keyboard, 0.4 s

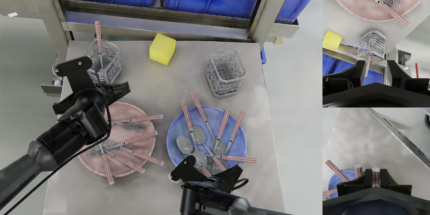R 170 815 184, 38 87 30, -67 49 -56, 10. L -132 687 382, -11 72 69, -95 12 -28, 36. Camera 860, 3 90 44, 100 -3 0

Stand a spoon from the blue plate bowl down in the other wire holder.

R> r36 w3 k1 q5 j6 x10 L> d5 f21 s45 k10 q1 l4
